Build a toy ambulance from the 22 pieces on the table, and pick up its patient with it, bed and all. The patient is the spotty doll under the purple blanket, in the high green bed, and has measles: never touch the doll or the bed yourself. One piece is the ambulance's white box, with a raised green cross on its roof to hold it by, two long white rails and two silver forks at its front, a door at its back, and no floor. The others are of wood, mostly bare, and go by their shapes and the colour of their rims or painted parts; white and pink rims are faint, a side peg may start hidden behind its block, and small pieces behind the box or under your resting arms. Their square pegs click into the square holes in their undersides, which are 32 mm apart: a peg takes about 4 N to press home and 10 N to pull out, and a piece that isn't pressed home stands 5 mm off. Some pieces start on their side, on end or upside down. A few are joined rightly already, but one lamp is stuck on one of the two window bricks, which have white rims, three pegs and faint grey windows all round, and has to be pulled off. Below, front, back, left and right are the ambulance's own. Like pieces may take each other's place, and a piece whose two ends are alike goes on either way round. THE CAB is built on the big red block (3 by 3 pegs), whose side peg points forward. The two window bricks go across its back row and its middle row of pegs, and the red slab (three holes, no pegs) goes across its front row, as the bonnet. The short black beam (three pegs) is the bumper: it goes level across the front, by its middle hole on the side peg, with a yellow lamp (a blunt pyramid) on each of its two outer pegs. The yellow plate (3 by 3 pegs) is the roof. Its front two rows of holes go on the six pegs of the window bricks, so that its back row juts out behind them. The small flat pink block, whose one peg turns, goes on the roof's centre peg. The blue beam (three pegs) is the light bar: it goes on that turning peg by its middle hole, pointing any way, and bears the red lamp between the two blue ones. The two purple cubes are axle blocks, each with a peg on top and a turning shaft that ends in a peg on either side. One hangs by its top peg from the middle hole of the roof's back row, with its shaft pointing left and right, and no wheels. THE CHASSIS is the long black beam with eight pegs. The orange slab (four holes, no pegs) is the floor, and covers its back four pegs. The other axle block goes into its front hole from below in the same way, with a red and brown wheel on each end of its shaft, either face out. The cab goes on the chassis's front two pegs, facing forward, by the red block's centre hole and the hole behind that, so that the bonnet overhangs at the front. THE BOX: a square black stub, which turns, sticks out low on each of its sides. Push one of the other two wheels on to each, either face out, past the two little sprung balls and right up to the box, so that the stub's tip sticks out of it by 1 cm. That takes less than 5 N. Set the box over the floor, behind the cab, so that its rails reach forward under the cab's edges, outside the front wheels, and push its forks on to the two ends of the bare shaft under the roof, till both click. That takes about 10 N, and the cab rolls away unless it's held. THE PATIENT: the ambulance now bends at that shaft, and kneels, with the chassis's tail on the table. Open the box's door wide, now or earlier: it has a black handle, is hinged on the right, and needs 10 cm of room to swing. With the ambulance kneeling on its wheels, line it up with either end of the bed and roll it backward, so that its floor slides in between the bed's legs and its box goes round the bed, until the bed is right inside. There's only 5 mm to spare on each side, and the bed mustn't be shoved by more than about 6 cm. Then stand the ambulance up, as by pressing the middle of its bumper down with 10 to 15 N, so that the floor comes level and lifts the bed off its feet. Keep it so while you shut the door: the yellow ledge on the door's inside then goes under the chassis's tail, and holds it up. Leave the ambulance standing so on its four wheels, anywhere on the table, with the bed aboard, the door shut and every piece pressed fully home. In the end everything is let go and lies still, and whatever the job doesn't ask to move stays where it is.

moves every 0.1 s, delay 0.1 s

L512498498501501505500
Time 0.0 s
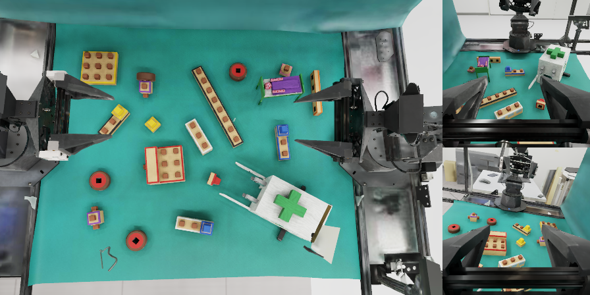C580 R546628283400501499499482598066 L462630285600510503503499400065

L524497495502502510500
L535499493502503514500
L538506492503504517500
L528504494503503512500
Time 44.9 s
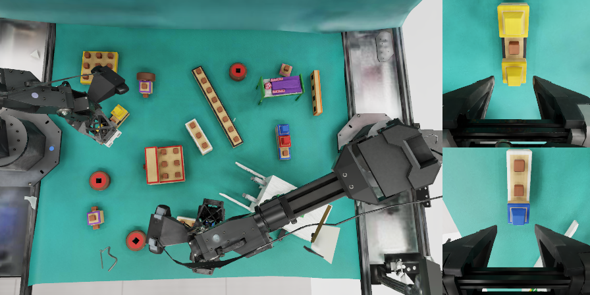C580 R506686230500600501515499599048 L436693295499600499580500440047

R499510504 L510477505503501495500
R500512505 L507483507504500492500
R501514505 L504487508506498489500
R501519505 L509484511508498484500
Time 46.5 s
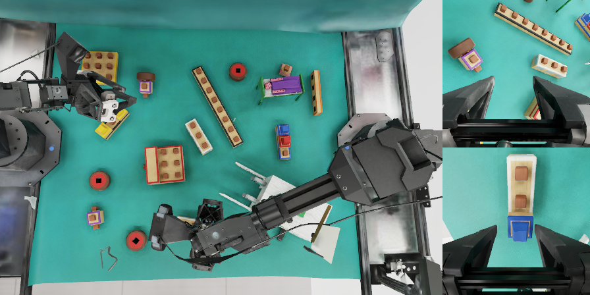C580 R506695230498600499515501599048 L460667310572563527563456436047

R501506503 L517486492503508480500
R501503501501501499460 L515485488501510481500
R500501500500500500460 L512485484500512482500
R500499499500500500466 L509487479500513483500
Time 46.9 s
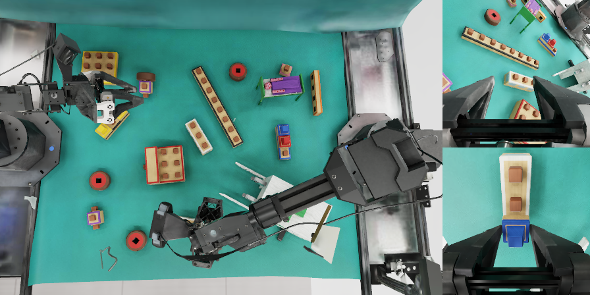C580 R506697231501600500516500599031 L468659306590539519541441430047

R500500500500500500471 L506487476499514484500
R499500501500500500471 L502486473497514484500
R500500500500500500471 L499485472496514484500
L495483470496515484500
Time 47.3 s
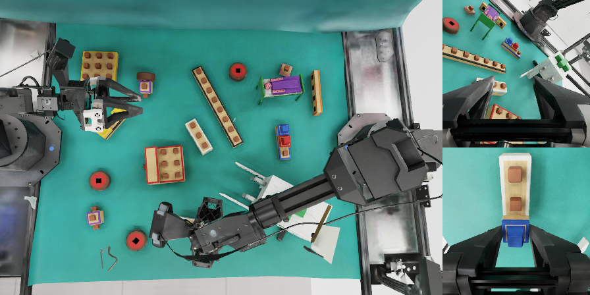C580 R506697231501600500516500599031 L469652297598519503515433427047

L493481470496515485500
R499485500499501502490 L501483473496512487500
R499470500498501504490 L510485476497510490500
R498467501498501504490 L511493482498507494500
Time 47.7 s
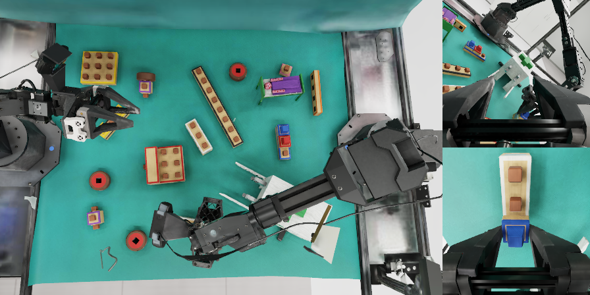C580 R507696231501600500516500599031 L469646288599503487493429430047

R503467507494503508490 L510496489500504497500
R509472513491505512490 L510497495
R511475518489507516490 L507501497
R511479521488508518490 L503503499
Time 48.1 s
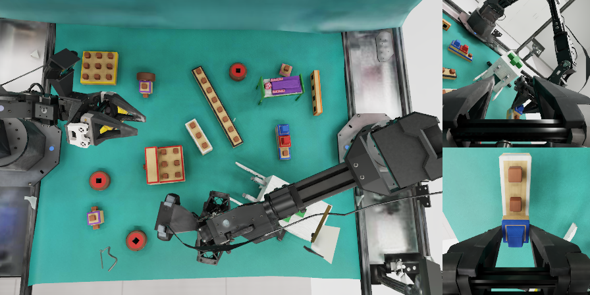C580 R509688235490599492520510597031 L472645285599500484489428431047

R503483518488508519490 L501503499
R495485514489507520490 L500502499
R487483511490507521490 L500502500
R482482510491508521490 L500502499
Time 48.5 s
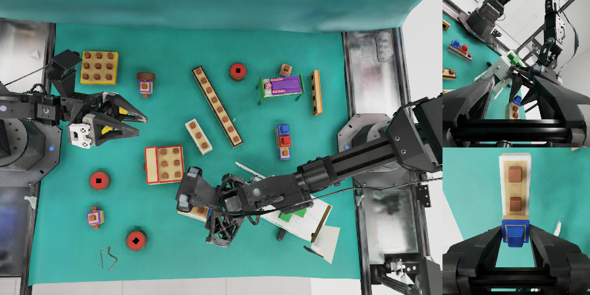C580 R509684240467593481526528593031 L473645285599500484489429431047

R480480511491508521490 L500502499
R480478512492508521490
R482477516493509521490 L500502499
R484476518493509521490
